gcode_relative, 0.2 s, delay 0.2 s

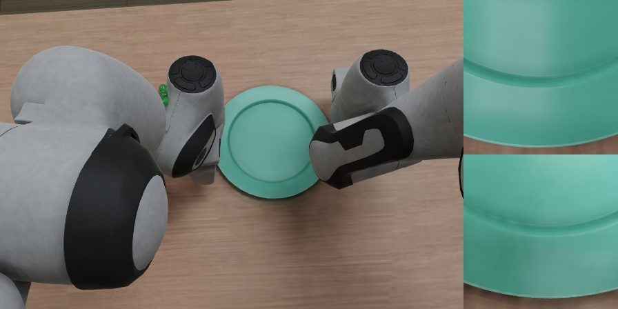R 543 -193 18, 0 1 -100, 100 0 0, 78. L 543 82 20, 0 -1 -100, -100 1 0, 78. Camera 208 41 915, 32 -1 -95, -4 -100 0

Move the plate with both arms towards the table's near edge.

T1 G91 G1 X-0.1 Y0.2 Z0.4
T2 G91 G1 X0.3 Y0.4 Z0.0
